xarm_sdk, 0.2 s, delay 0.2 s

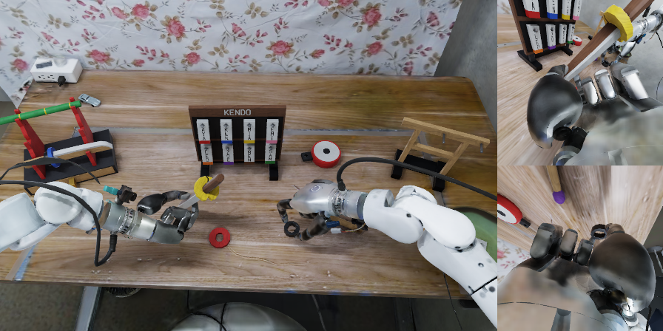R 417 -134 71, -20 43 -88, -88 -48 -3, 33, tips 30 -138 246, 29 -183 246, 29 -143 144, 51 -138 138, 63 -148 117. L 469 101 117, 78 -62 -13, -60 -65 -47, 11, tips -39 158 225, -39 180 226, -14 157 133, 6 160 130, 24 168 117. Camera 32 -28 877, 57 0 -82, -1 -100 0
right.set_servo_cartesian([417.4, -133.9, 71.3, -177.7, 27.9, -60.2])
right.set_gripper_position(294)
right.move_thumb(29.6, -137.6, 246.1)
right.move_index(29.0, -182.7, 245.9)
right.move_middle(28.6, -142.8, 144.4)
right.move_ring(50.8, -138.5, 137.7)
right.move_little(63.4, -148.1, 117.0)
left.set_servo_cartesian([468.9, 101.4, 116.9, -105.2, -60.5, -115.3])
left.set_gripper_position(96)
left.move_thumb(-39.4, 158.3, 225.5)
left.move_index(-38.9, 179.7, 225.8)
left.move_middle(-14.1, 157.5, 133.1)
left.move_ring(5.5, 159.9, 130.3)
left.move_little(23.5, 168.2, 116.8)

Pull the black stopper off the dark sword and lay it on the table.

right.set_servo_cartesian([417.9, -142.3, 39.4, -179.7, 26.9, -61.4])
right.set_gripper_position(141)
right.move_thumb(29.6, -137.5, 246.1)
right.move_index(29.1, -182.6, 245.8)
right.move_little(63.3, -148.3, 117.0)
left.set_gripper_position(0)
left.move_thumb(-39.5, 158.1, 225.6)
left.move_index(-38.6, 179.1, 225.6)
